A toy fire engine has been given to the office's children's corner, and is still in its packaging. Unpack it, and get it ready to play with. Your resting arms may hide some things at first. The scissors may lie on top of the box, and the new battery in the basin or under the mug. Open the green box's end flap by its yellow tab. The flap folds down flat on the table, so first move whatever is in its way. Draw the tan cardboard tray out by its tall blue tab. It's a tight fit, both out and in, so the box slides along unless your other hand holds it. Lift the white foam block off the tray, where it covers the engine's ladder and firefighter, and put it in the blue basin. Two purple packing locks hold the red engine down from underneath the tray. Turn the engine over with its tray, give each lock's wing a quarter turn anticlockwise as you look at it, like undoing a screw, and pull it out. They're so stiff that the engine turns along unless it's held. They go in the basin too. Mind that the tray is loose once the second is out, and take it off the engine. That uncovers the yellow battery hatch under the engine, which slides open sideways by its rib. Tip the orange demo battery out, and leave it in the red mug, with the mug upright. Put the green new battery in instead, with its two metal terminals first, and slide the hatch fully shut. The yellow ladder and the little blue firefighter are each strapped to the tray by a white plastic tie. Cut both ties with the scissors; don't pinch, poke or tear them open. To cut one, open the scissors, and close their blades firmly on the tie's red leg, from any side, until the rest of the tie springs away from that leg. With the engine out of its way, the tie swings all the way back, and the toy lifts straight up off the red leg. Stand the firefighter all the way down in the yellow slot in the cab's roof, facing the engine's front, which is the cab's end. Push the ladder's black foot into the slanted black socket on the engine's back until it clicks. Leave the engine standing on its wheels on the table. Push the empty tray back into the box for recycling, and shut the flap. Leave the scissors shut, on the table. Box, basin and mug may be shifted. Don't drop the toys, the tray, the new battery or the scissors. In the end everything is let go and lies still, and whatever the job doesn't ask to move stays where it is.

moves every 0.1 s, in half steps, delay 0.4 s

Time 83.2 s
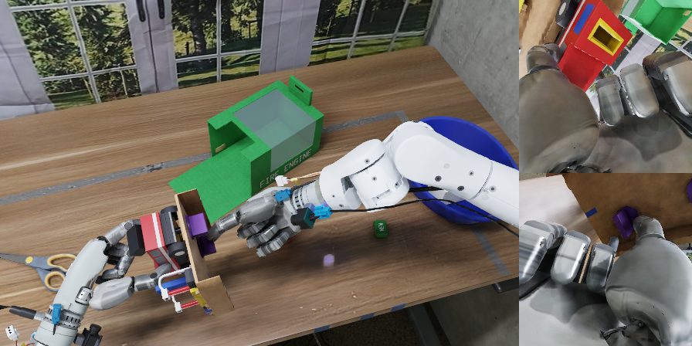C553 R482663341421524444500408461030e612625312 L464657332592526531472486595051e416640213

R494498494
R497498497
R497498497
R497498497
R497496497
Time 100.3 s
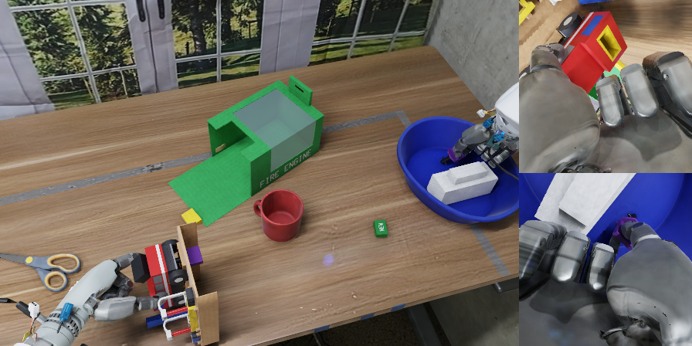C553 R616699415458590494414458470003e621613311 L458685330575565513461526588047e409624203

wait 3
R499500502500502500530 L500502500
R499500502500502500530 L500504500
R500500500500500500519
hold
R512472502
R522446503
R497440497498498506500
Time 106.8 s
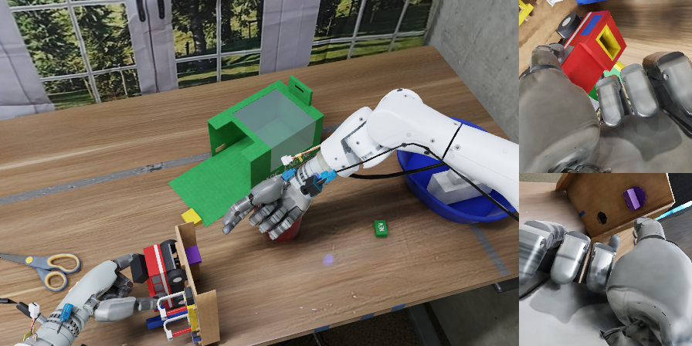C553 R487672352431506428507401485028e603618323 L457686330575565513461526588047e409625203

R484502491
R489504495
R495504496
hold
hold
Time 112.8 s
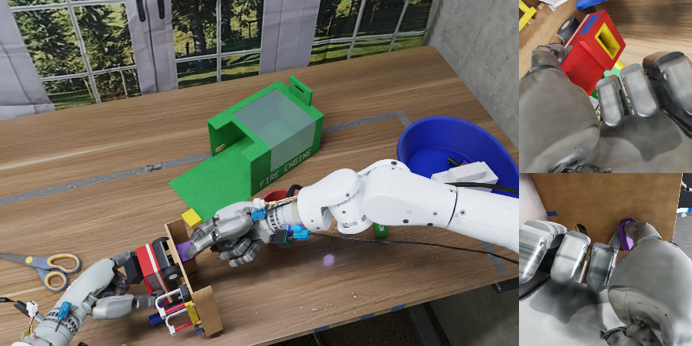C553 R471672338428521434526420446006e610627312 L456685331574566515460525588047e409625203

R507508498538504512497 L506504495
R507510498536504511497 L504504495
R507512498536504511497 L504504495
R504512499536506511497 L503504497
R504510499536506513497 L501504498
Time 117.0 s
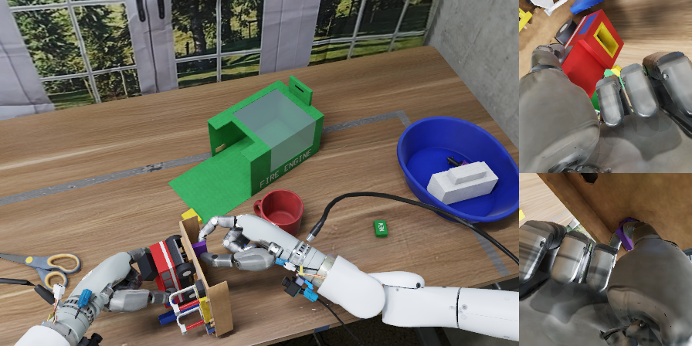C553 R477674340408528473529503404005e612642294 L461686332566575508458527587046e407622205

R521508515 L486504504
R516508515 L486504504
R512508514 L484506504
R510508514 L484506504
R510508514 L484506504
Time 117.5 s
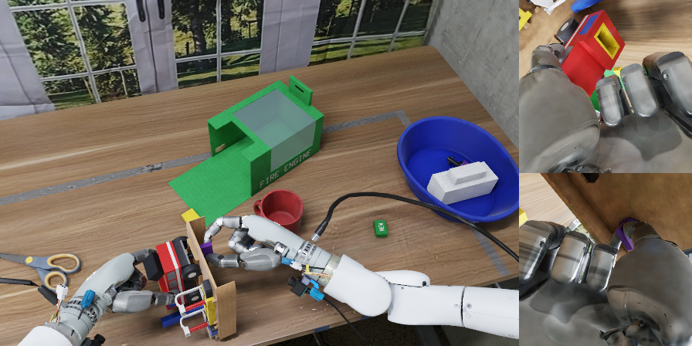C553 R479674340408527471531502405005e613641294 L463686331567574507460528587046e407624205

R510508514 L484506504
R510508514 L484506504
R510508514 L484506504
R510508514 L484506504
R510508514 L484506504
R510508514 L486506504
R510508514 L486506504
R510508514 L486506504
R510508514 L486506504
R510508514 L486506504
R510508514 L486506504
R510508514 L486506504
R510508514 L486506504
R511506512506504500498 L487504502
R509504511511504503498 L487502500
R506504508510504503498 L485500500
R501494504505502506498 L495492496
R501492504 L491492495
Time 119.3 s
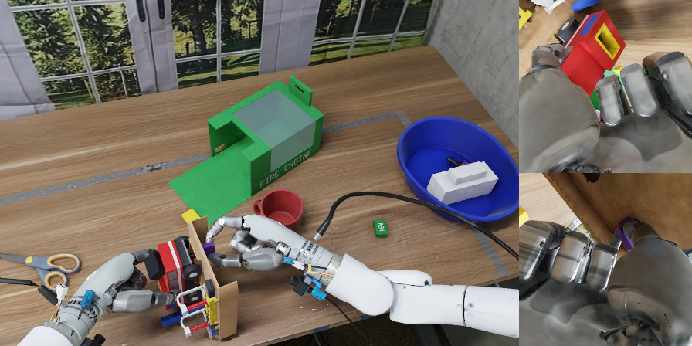C553 R480674340408527471531503405005e613641294 L463686331567574508460527587046e407624205

R500492506 L489494495
R498490506 L493496496
R498490506 L495496494
R498490506 L495494494e505504489
R498490506 L497496495e507506490
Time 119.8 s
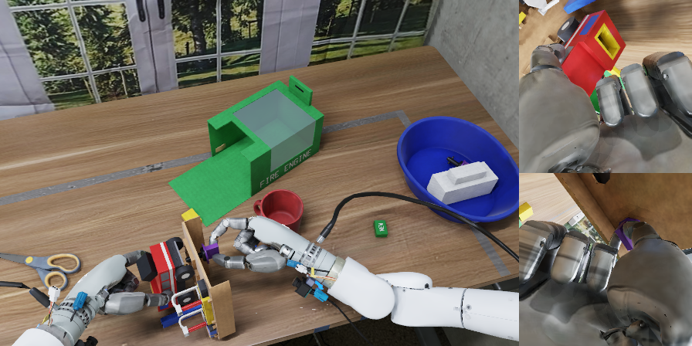C553 R481676341408528474530508405005e612642293 L459686331565575508457528586046e407622204

R498490506 L495494494
R500492506 L494494494
R501494504 L495496494
R501494504 L501496496
R499494504 L507496498
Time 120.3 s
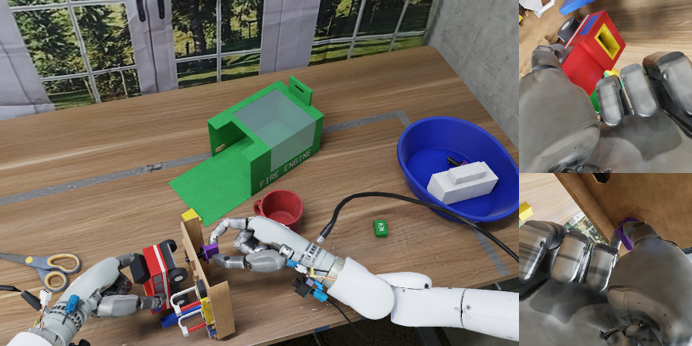C553 R481676341408528474529508405005e612642293 L456686329565575509457527586046e408622202

R499496504 L506494500
R499496502 L506494500
R499496502 L506496500
R499496502 L506496500
R499496502 L506494500
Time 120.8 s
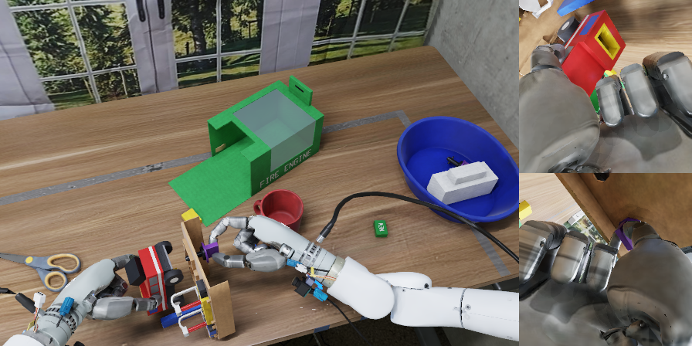C553 R481676341407527474529508405005e612642293 L455687329565575509457528586046e407621201

R499496502 L509494499
R499496502 L509494499
R501498502 L508494500
L508494500
L509494499
L509494499
R506500506 L501488496
R512500508 L494482492
R514502508 L492480493
R513502506 L494484494
R511502505 L495486494
R511502505 L496486493e505502489
R511502505 L494486492e508504488
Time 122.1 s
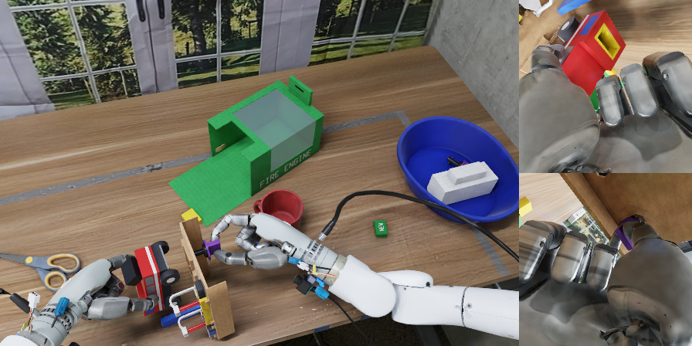C553 R482675342407527474529509405005e612642293 L453685328565575509457528586046e407620201

R511502505 L495484494
R507502504 L499486498
L502490499
L507494498
L507496498
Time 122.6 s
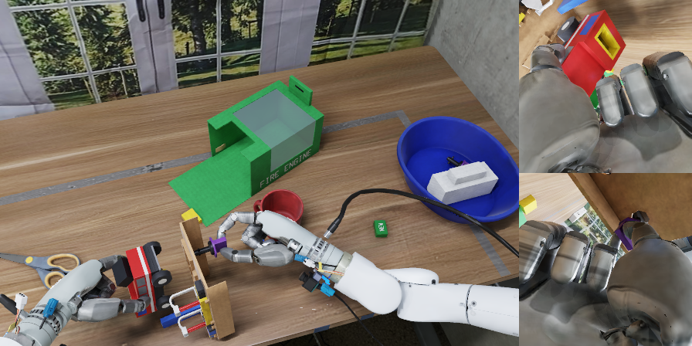C553 R485675343407527474529509405005e613641293 L450683327565575508457528586046e408619199

L508494500
L506494500
L506496500
L506494500
L508494500
L508494500
L508494500
L508494500
L508494500
L507496498
L504496499
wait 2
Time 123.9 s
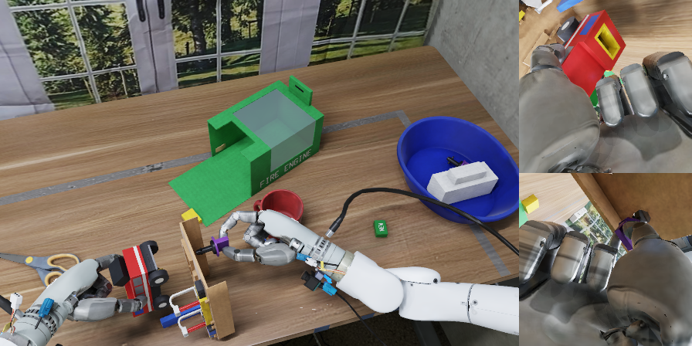C553 R485675344407527474529509405005e614641294 L450682327565575509457527586046e408619198

hold
R522500511 L493476496
R546500522 L484452491
R556496542499502491499 L478444491
R551490551495502484499 L477448493
R535482544495500488499 L483462495
R530476540495498488499 L489462503501500498490
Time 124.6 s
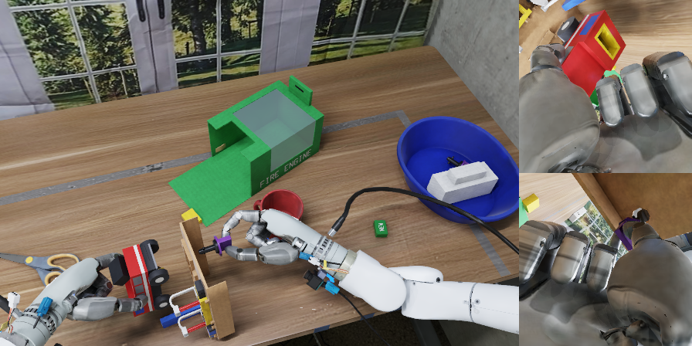C553 R490675346407527474529508405005e615639294 L450677326566574508458528586046e408618197

R534478546491498483499 L495458509499502496490
R541474556492500479499 L497452516499502496490
R522478536496500486499 L496464513
R526478533495498488499 L505458525500504492490
R535480538492496485499 L514448536498506485490
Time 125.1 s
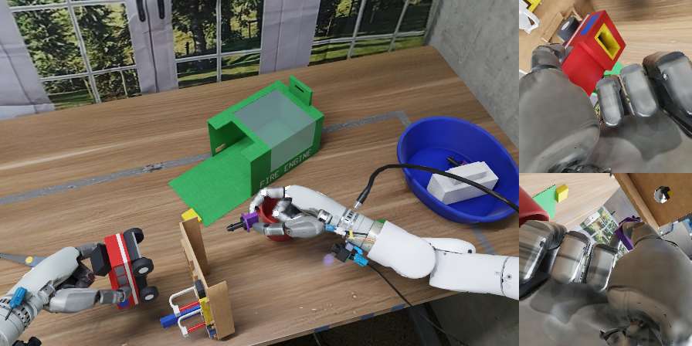C553 R500673356411536472529499404005e622630297 L447668325567574508459529586046e408614194

R548476554493500481499 L513440546498506485490
R531480537496500486499 L507460533499502491490e492514533
R532484533496498486499 L509462532497502489490e496522532
R541484536493498483499e508476500 L518450537498504479490
R555480552493500481499e510472501 L520436544501506477490
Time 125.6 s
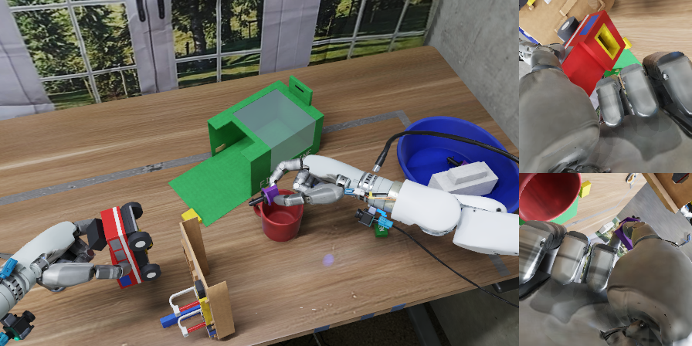C553 R509669368417546469529488405005e628618299 L449656330574567504465534587046e405613200

R538484539495500488499 L509458532500502487490
R541490536496500486499 L514460529500502487490e499522531
R550492536495500484499 L524452530499502481490e502532536
R562486550495502482499 L531438537503504478490
R541488536496502486499 L519456527502502486490
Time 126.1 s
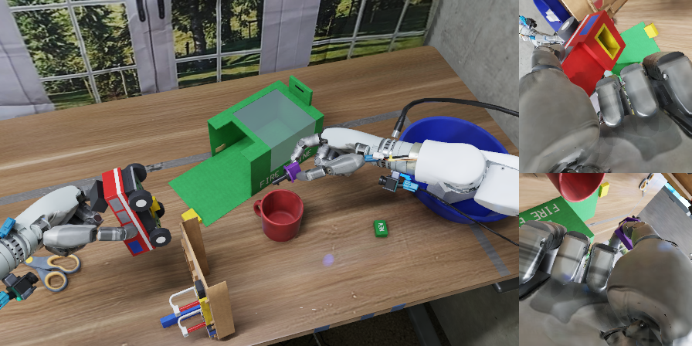C553 R520665377424555465528478406005e630610300 L453644338584555500473540588046e402616209

R545492532496502486499 L506482514
R553498531495500484499e497500503 L498500506
R566496543495502482499e494502506
R545494532497502489499
R544500528498502487499
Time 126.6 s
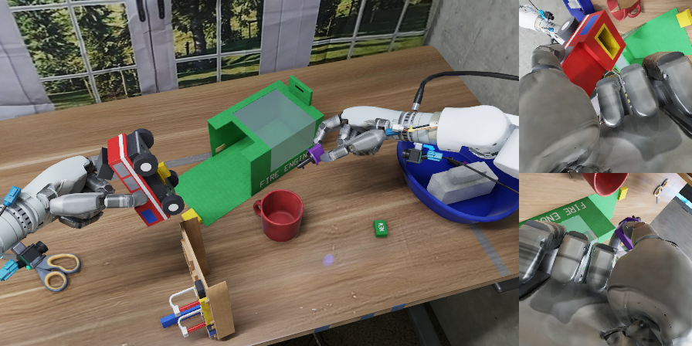C553 R531663385432563461525470408005e631605302 L458634345590543498481543588046e402620217

R554506529496500484499
R566504537495502482499
R544502526498502487499
R544506522498502487499
R554516521496502484499e491512508
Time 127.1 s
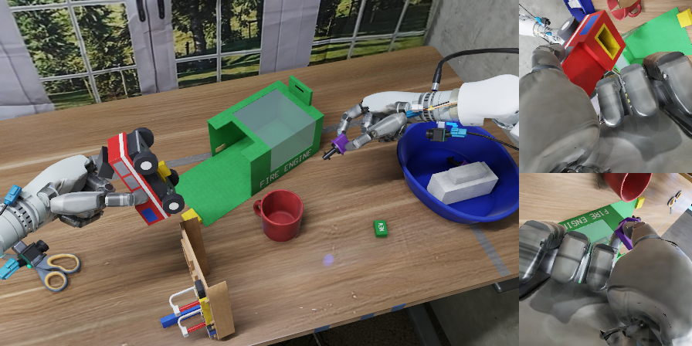C553 R544663392442570459521464409005e630604304 L458634345590543498481543588046e402620217

R568518529497504482499e489514509
R544508522499504489499
R544510520498504487499
R553518518498504485499
R566522524497506482499
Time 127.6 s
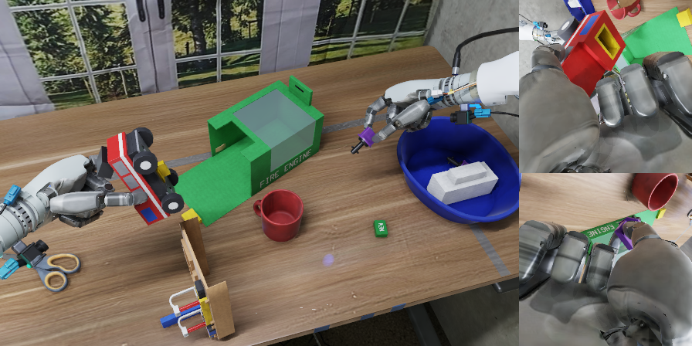C553 R559665398452577457514459410005e628604306 L458634345590543499481543588046e402620217

R544518513498504487499
R540518514500504487499
R552526514498504485499e489512507
R566532516497506482499e489514509
R540520512499504489499
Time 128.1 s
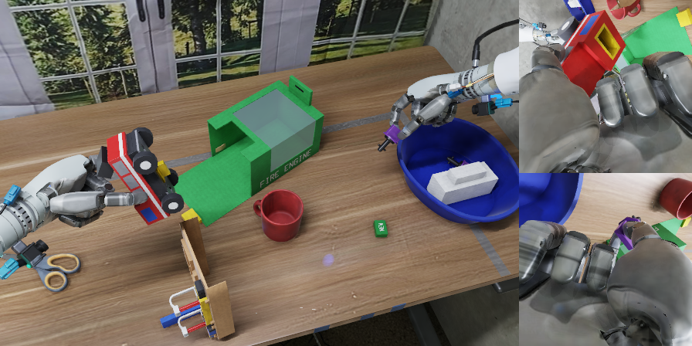C553 R573669403461582458505456410005e627605309 L458634345590543499481543588046e402620217

R541522510502504488499
R548528513500504485499
R563538513499506483499
R541526508499506489499
R538532507499506489499
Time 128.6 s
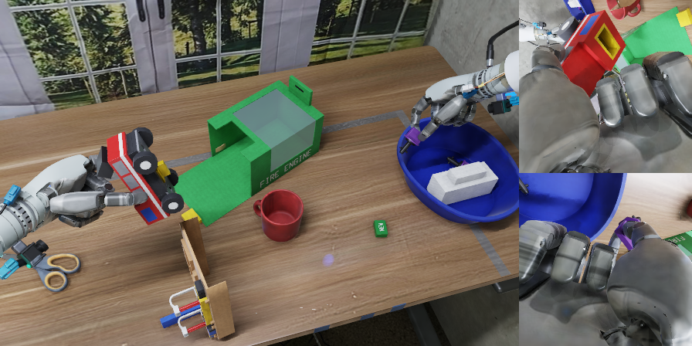C553 R585674407471586458496456410005e625606310 L458634345590543499481543588046e402620217

R546542508500506485499
R546544506500504485499
R524544503500502492499
R506546502
R501546498
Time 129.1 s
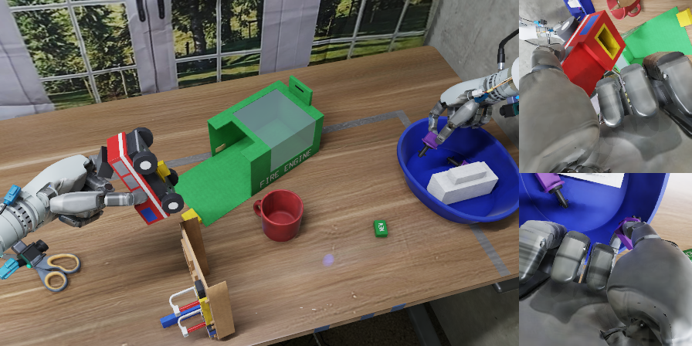C553 R598681409480589460487457411005e623606312 L458634345590543499481543588046e402620217

R504532495
R503526497
R499524498
R497526497
R499522498
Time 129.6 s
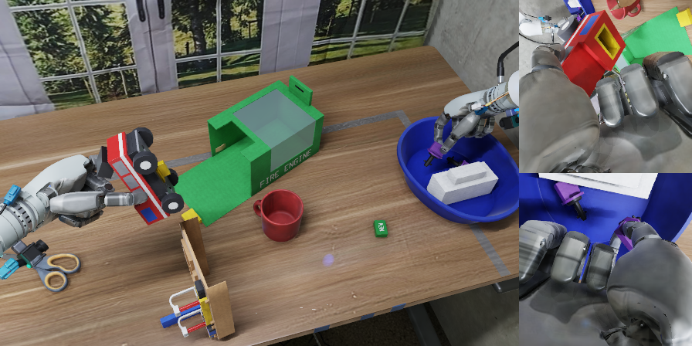C553 R603691411483591461483458411005e621609313 L458634345590543499481543588046e402620217

R499522496
R499520498
R497522497
R497520497
R499512498
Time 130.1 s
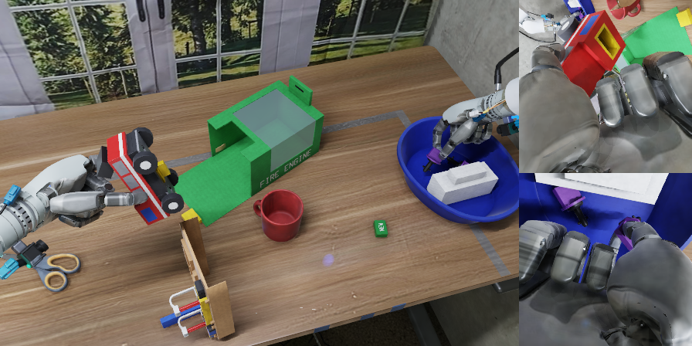C553 R603695410483591461483458411004e620611314 L458634345590543499481543588046e402620217

R499506498
R498504499
R496504499
R496504499
R496504499
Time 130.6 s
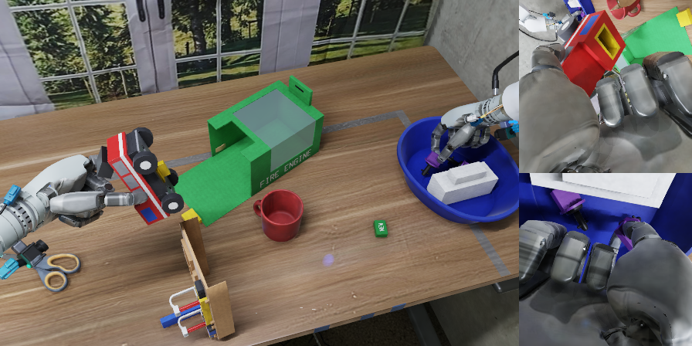C553 R603698410483590461483458411004e618612314 L458634345590543499481543588046e402620217

R498504499
R498504499
R496504499
R496504499
R496504499
R497504497
R497504497
R497504497
R501504498
R501504498
R501504498498500499529
R498504499498500499529
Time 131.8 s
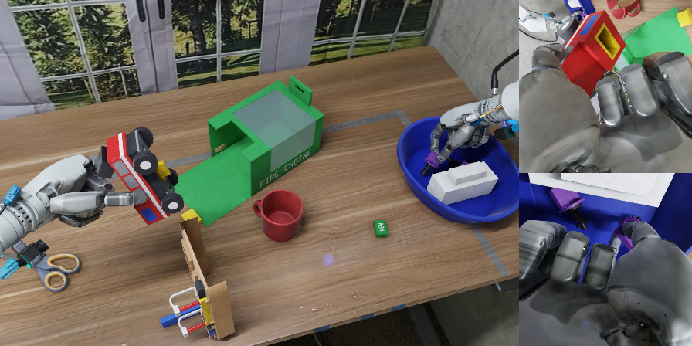C553 R603698410483590461483458411004e618612315 L458634345590543499481543588046e402620217

R496504499500500500519
R496504499
R499506498
R501504498
R499504498
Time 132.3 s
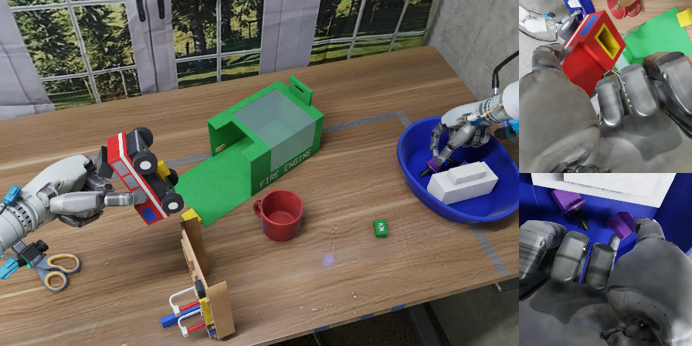C553 R603698410483590460483458411026e618612315 L458634345590543499481543588046e402620217

R499504498
hold
R505478512
R508452521
R483436516501500504500
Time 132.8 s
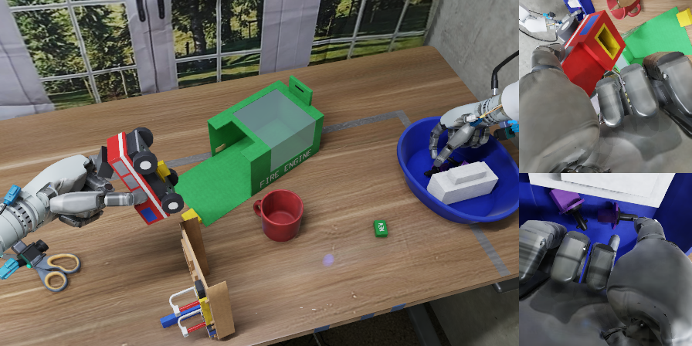C553 R603698410483590461483458411028e618612315 L458634345590543499481543588046e402620217

R454438501501500511500
R436454483500498515500
R433470471500496515500
R435476468500496513500
R454486478500498508500
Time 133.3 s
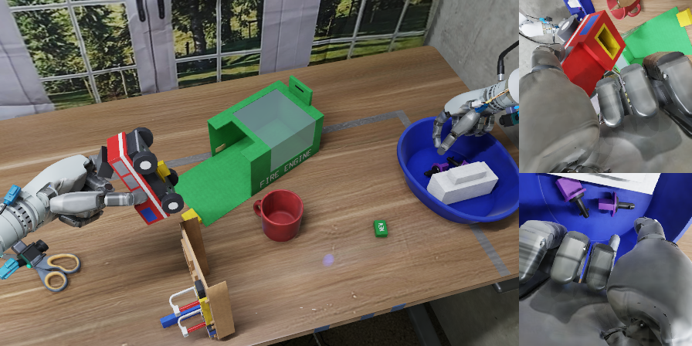C553 R600687412480590461484457411028e620609315 L458634345590543499481543588046e402620217

R454484478500498508500
R445478475500498513500
R436472470500498515500
R454486478500498508500
R457486476500498508500e508512481
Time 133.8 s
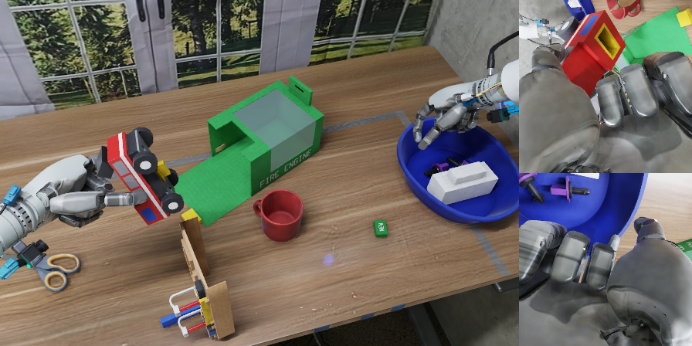C553 R588680407471587461490456411028e625607309 L458634345590543499481543588046e402620217

R447478474500498513500e511512478
R434472469501498517500
R454482478501500511500
R457484476499500510500
R448478472500498515500
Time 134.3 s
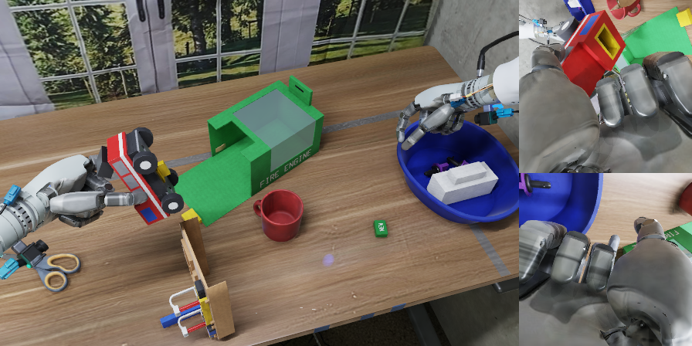C553 R575674402463584460495456411028e629606305 L458634345590543499481543588046e402620217

R438474469502498515500e506516479
R459486477500498508500e503524484
R453482475500500513500
R447474474502500515500
R438474464500498515500
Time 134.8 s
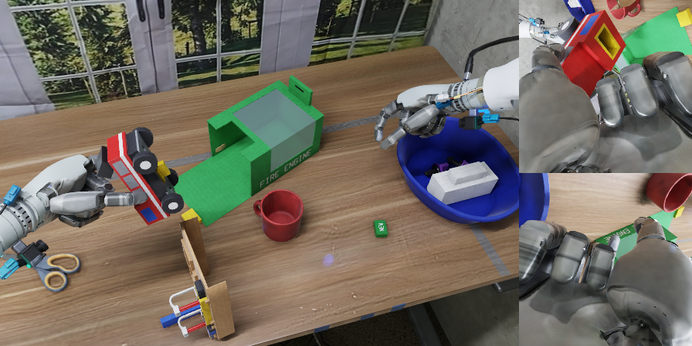C553 R562667396452579461501456410028e631606301 L458634345590543499481543588046e402620217

R458486475499498510500e498530487
R457484476501500511500e496538484
R447476474499502516500
R437468468501500517500
R455482476501498511500
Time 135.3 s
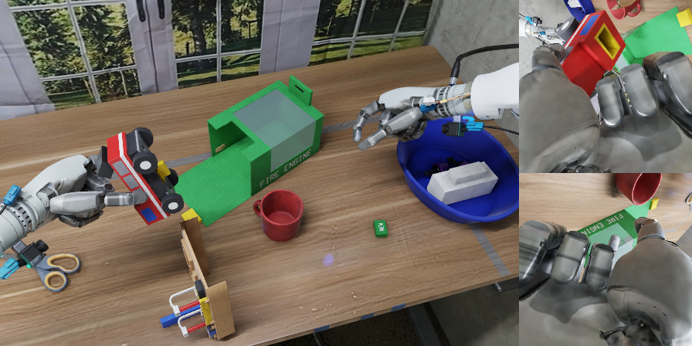C553 R550661390444573461507457410028e633608297 L458634345590543499481543588046e402620217

R456482474500498513500e493532488
R448476472502500515500e493540483
R437472466501500517500
R455480476500500513500
R456482474500500513500
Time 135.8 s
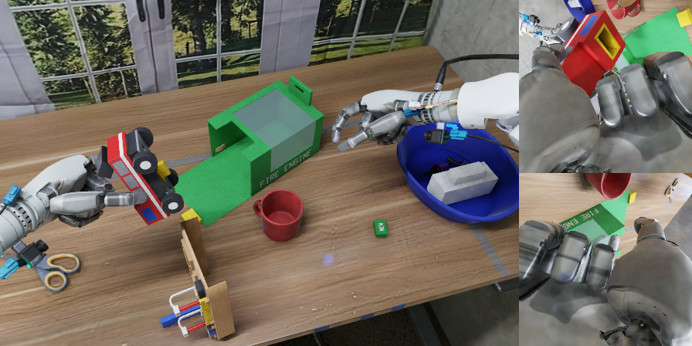C553 R537654385435566462512459410028e632615293 L458634345590543499481543588046e402620217

R448476472502500515500
R436472464501500517500
R456482474501500511500
R456482474501500511500
R447476474500500515500
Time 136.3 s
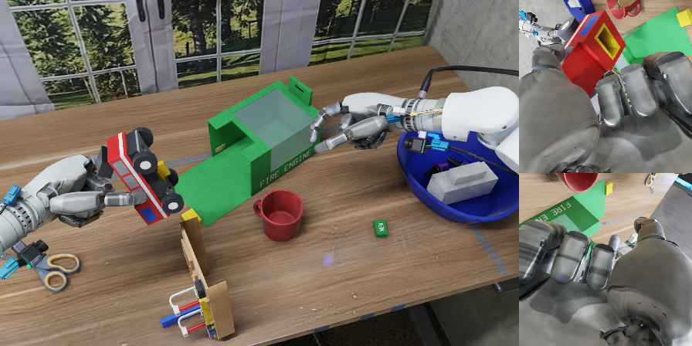C553 R524648378427557463517462409028e630622291 L458634345590543499481543588046e402620217

R436470464501498517500
R454482473501500511500
R454480473500500513500
R446476471502500515500
R434472461501500517500
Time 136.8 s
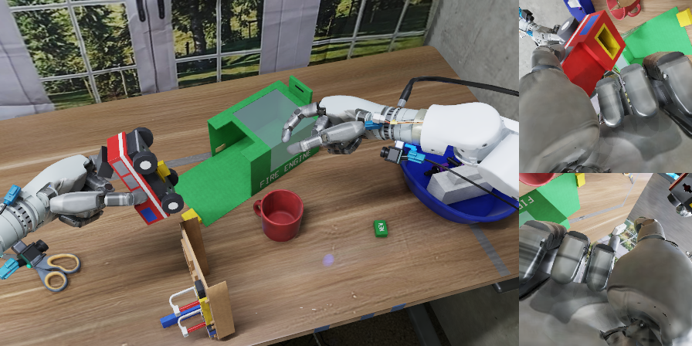C553 R513642373421550464520466408028e628627289 L458634345590543499481543588046e402620217

R452480471501500511500
R454480471501498511500
R446474473502500513500
R437472466502500515500
R452480473501500511500
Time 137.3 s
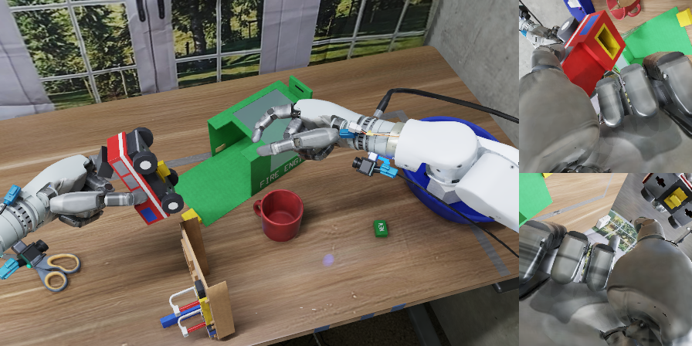C553 R501635367415540466523470408028e624634288 L458634345590543499481543588046e402620217

R461484478501500509500
R464484481502500507500
R465486479502498507500
R472488483502498507500
R477490487
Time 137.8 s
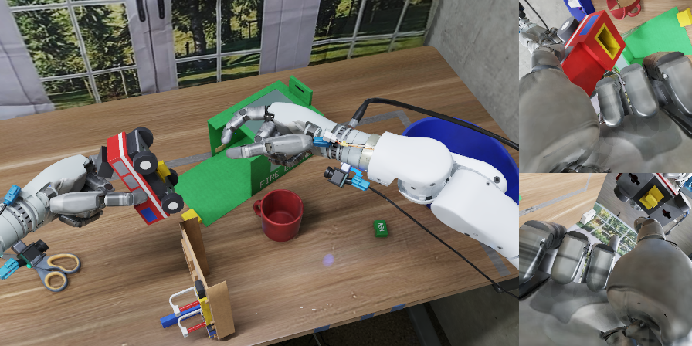C553 R490629361411532467525474407028e619639288 L458634345590543499481543588046e402620217

R481492488501500504500
R483492488
R485494489499500504500
R484494491
R484494491501500504500
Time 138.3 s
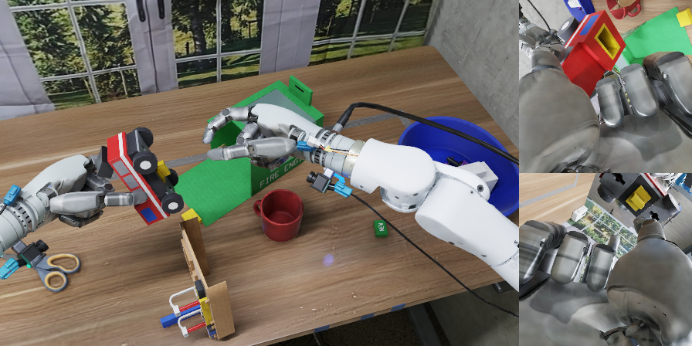C553 R483626358410528467527477406028e615642289 L458634345590543499481543588046e402620217

R488494492
R494498494
R497500497
R497500497
R497500497
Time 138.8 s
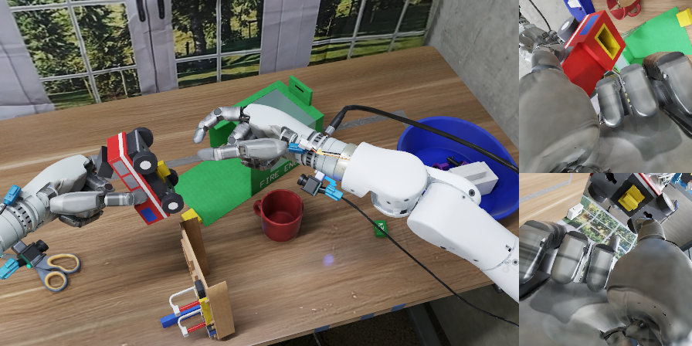C553 R480624357409525468527478406028e613644289 L458634345590543499481543588046e402620217

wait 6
R478508491
R461514484498500499500
R456514478
R463510483
R471508487
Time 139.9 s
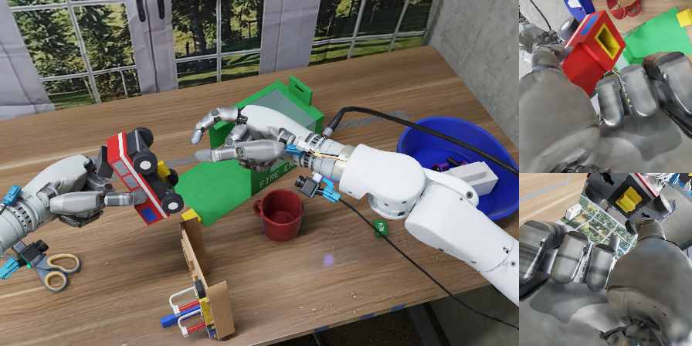C553 R479625356409525468527478406028e612645289 L458634345590543499481543588046e402620217

R476508491
R483508495
R487508496
R487506496
R485506495
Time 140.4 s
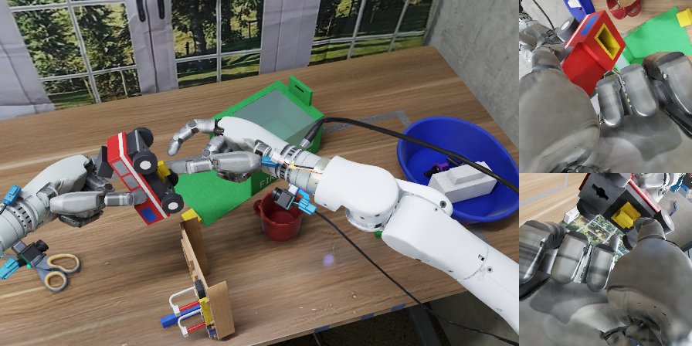C553 R470627352409525468527478406028e607647290 L458634345590543499481543588046e402620217

R487506496
R487508496
R492506500
R496504499
R499504498 L505498497
